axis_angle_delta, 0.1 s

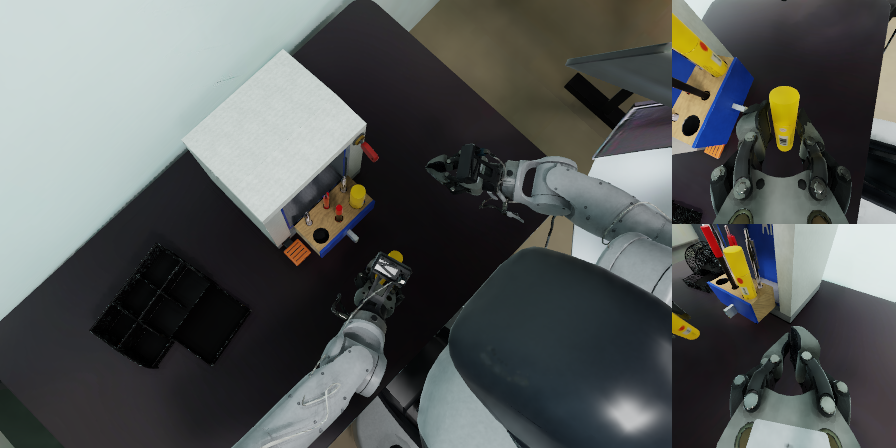R 365 -253 153, 82 51 -27, 53 -85 0, 0. L 284 -54 128, 34 -77 -54, -94 -31 -14, 32. Camera 253 126 1334, 14 -13 -98, -70 -71 0

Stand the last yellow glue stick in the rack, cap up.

right position: 0.0 0.0 0.0; rotation: 0.86 0.18 0.48 0.1
left position: 0.6 1.1 0.9; rotation: -0.76 -0.34 0.56 9.2; gripper: 2.7
